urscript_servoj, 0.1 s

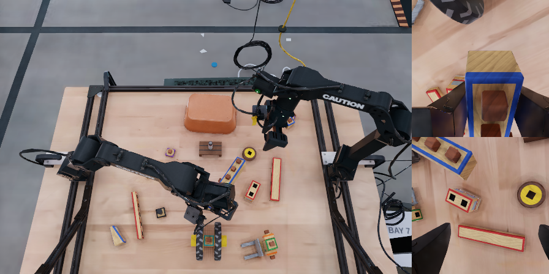R joints -27 88 77 -75 -25 -18, 61 -180 196, -34 26 -91, 92 -9 -37, 74. L joints -16 124 113 -60 -6 106, -123 -20 144, 1 -33 -95, 52 81 -28, 31. Camera -298 -4 1021, 41 1 -91, 0 -100 -1
servoj([-0.4766, 1.5287, 1.3497, -1.3093, -0.4339, -0.3070]) # right
rq_move(18) # right
servoj([-0.2862, 2.1692, 1.9684, -1.0540, -0.1013, 1.8460]) # left
rq_move(155) # left

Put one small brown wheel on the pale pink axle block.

servoj([-0.5695, 1.4692, 1.2916, -1.3390, -0.2863, -0.0909]) # right
servoj([-0.2741, 2.1189, 1.9167, -1.1077, -0.1069, 1.7593]) # left
rq_move(255) # left
